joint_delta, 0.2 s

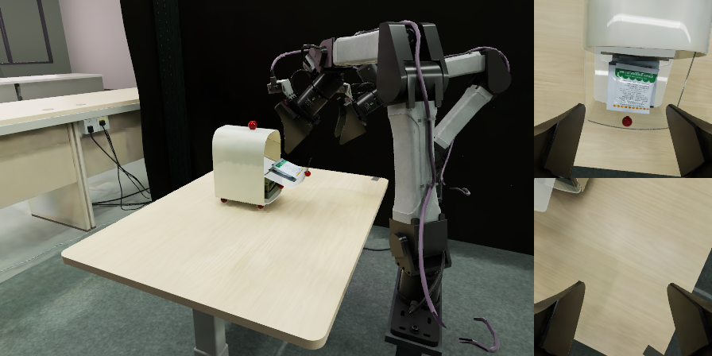R joints 24 55 43 -24 -1 0, 273 -186 166, 73 34 -59, 42 -91 0, 87. L joints -47 105 100 -57 -31 -46, 341 48 192, 65 7 -75, 12 -99 2, 87. Camera 23 883 419, 40 -85 -34, -91 -42 0

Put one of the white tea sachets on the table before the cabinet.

R501500500501501502500 L498504499503481495500
